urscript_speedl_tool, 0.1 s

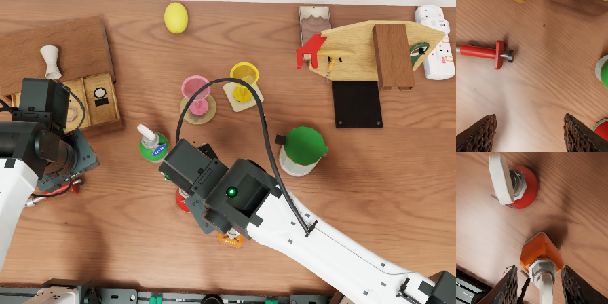R -18 694 145, -12 97 19, 83 0 55, 32. L -282 702 211, -10 98 18, 84 -2 54, 52. Camera 869, 0 95 32, 100 0 0

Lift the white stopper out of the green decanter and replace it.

speedl(in_tool([0.165, -0.019, 0.017, 0.08, 0.14, -0.23]), a=5) # right
rq_move(166) # right
speedl(in_tool([0.000, 0.000, 0.000, 0.00, 0.00, 0.00]), a=5) # left
rq_move(117) # left
